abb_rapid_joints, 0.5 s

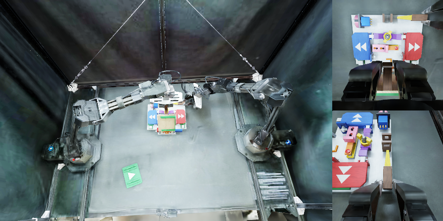R joints -51 13 34 77 33 -112, 256 -107 44, 2 70 -71, 100 -4 0, 16. L joints 18 30 -31 9 89 -72, 172 1 175, 16 -1 -99, -3 -100 0, 16. Camera -269 8 1036, 44 -1 -90, -5 -100 -2
T_ROB_R: MoveAbsJ [-50.7,13.4,34.0,76.9,32.8,-111.7], vmax, fine, tool0;
T_ROB_R: g_MoveTo 16.1;
T_ROB_L: MoveAbsJ [18.0,29.6,-31.0,8.5,89.2,-71.8], vmax, fine, tool0;
T_ROB_L: g_MoveTo 15.9;

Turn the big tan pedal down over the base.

T_ROB_R: g_MoveTo 0.0;
T_ROB_L: MoveAbsJ [24.0,34.3,-32.3,7.2,84.7,-67.1], vmax, fine, tool0;
T_ROB_L: g_MoveTo 0.0;
